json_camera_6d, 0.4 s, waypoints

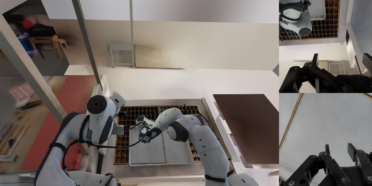R 71 451 1323, 19 74 65, -85 45 -27, 42. L -139 123 806, 1 25 97, -100 -2 2, 88. Camera 1067, 0 -68 -74
{"right": {"position": [0.071, 0.451, 1.323], "rotation": [0.491, 0.502, -0.712, -0.851, 0.451, -0.269], "gripper": 0.042}, "left": {"position": [-0.139, 0.123, 0.806], "rotation": [-0.029, 0.968, -0.249, -0.999, -0.024, 0.021], "gripper": 0.088}}

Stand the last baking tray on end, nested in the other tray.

{"right": {"position": [-0.075, 0.475, 1.345], "rotation": [0.092, 0.716, -0.692, -0.995, 0.083, -0.046], "gripper": 0.042}, "left": {"position": [-0.139, 0.123, 0.806], "rotation": [-0.029, 0.968, -0.249, -0.999, -0.024, 0.021], "gripper": 0.088}}
